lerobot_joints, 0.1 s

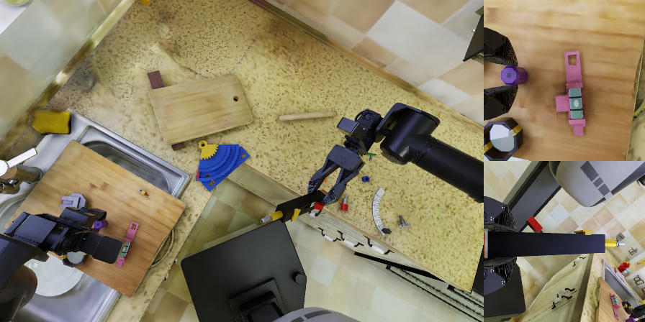R joints -56 -66 78 -89 -53 12 92, 277 -215 137, -54 77 -33, 75 27 -60, 32. L joints -84 69 -104 -94 -13 -12 -66, 431 367 47, 0 0 -100, -74 67 0, 26. Camera 363 79 799, 13 -20 -97, -36 -92 14
{"right_j1.pos": -56.0, "right_j2.pos": -66.3, "right_j3.pos": 78.5, "right_j4.pos": -88.6, "right_j5.pos": -52.6, "right_j6.pos": 12.3, "right_j7.pos": 92.3, "right_grip.pos": 35, "left_j1.pos": -84.0, "left_j2.pos": 68.7, "left_j3.pos": -103.8, "left_j4.pos": -93.6, "left_j5.pos": -12.9, "left_j6.pos": -12.3, "left_j7.pos": -66.1, "left_grip.pos": 28}

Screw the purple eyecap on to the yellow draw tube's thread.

{"right_j1.pos": -56.0, "right_j2.pos": -66.3, "right_j3.pos": 78.5, "right_j4.pos": -88.6, "right_j5.pos": -52.6, "right_j6.pos": 12.3, "right_j7.pos": 92.3, "right_grip.pos": 0, "left_j1.pos": -84.1, "left_j2.pos": 68.7, "left_j3.pos": -103.7, "left_j4.pos": -93.6, "left_j5.pos": -12.8, "left_j6.pos": -12.4, "left_j7.pos": -66.2, "left_grip.pos": 0}
